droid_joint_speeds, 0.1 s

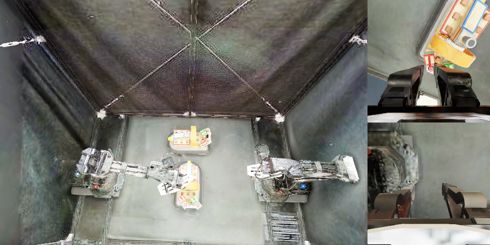R joints -2 -45 45 0 89 89, 1 -334 199, -1 0 -100, 0 100 0, 45. L joints -8 10 -11 0 90 -127, -70 57 228, 0 -1 -100, 46 -89 1, 15. Camera -219 19 1228, 44 2 -90, 3 -100 0

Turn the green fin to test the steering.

[0.00, 0.00, 0.00, 0.00, 0.00, 0.00, 0.15, 0.06, -0.21, 0.19, -0.01, 0.01, 0.11, 0.72]
